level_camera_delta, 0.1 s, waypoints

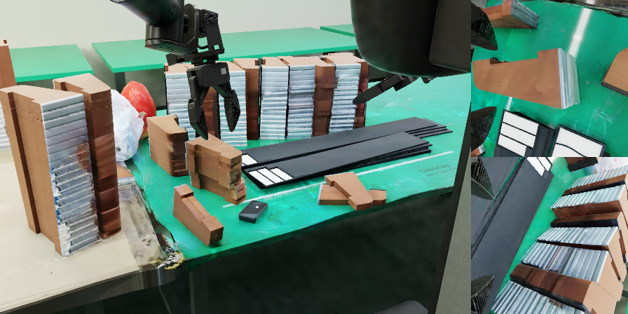R 334 355 1196, -65 60 47, 59 0 81, 92. L -41 371 980, 16 97 -18, 74 0 67, 72. Camera 524, 0 40 92, 100 1 0

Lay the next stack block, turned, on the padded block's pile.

R500500500501500500499 L490520510500500500499
